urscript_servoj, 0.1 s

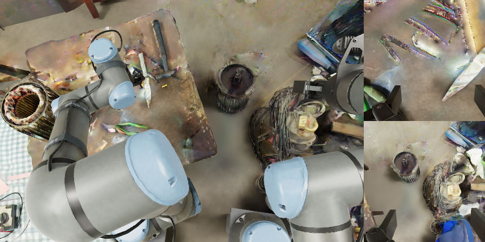R joints -73 -54 -113 -78 82 15, 371 -254 405, 45 -2 -89, -1 -100 1, 88. L joints -58 -95 -124 -51 90 -23, 442 310 73, 0 0 -100, 81 -58 0, 87. Camera 81 -15 975, 29 12 -95, 14 -99 -8
servoj([-1.2706, -0.9415, -1.9642, -1.3556, 1.4241, 0.2658]) # right
rq_move(0) # right
servoj([-1.0144, -1.6564, -2.1715, -0.8864, 1.5745, -0.4017]) # left
rq_move(1) # left

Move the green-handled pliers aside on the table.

servoj([-0.8992, -1.4977, -2.3552, -0.8626, 1.5738, -0.5944]) # left
rq_move(0) # left
